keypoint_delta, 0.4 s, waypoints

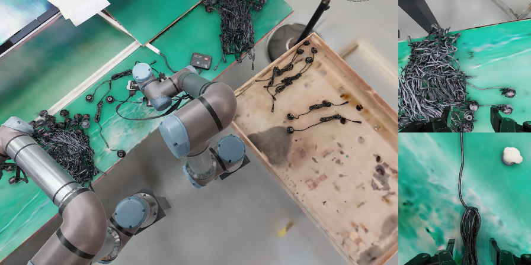R -222 1340 482, 0 100 1, 7 -1 100, 49. L -721 1112 145, 0 100 -1, -85 0 -53, 56. Camera 1508, 0 97 23, 100 0 0

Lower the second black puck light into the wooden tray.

R500510499500500503500500494 L500500499503500505496500499
